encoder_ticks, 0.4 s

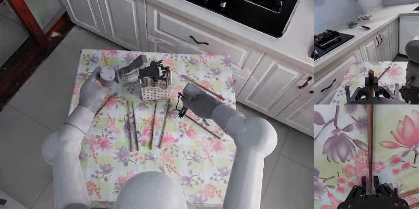R joints 92 15 -128 -57 -97 -50 -28, 528 -126 12, 5 7 -100, -82 57 0, 16. L joints -73 20 76 -44 -60 -6 -51, 626 -31 258, 28 -94 -18, -96 -26 -15, 8. Camera 39 1 1243, 40 0 -92, 2 -100 1
3097,2223,588,1397,940,1474,1727,16,1219,2272,2912,1544,1365,1981,1467,8

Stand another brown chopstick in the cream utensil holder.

3093,2222,584,1398,937,1478,1727,14,1220,2274,2913,1540,1366,1981,1469,0
